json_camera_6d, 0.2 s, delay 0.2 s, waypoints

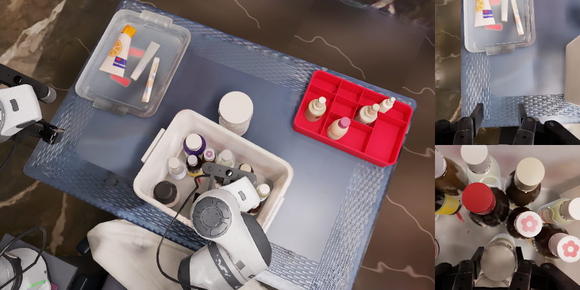R 17 150 1007, 8 8 99, 96 25 -10, 44. L -372 -38 860, 12 4 99, 90 43 -12, 48. Camera 1113, 0 -26 -97
{"right": {"position": [0.017, 0.150, 1.007], "rotation": [0.254, -0.966, 0.052, 0.964, 0.248, -0.098], "gripper": 0.044}, "left": {"position": [-0.372, -0.038, 0.860], "rotation": [0.430, -0.903, -0.012, 0.895, 0.428, -0.122], "gripper": 0.048}}

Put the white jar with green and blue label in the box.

{"right": {"position": [0.019, 0.150, 1.008], "rotation": [0.259, -0.965, 0.044, 0.964, 0.255, -0.071], "gripper": 0.004}, "left": {"position": [-0.372, -0.038, 0.860], "rotation": [0.434, -0.901, -0.005, 0.894, 0.431, -0.120], "gripper": 0.049}}
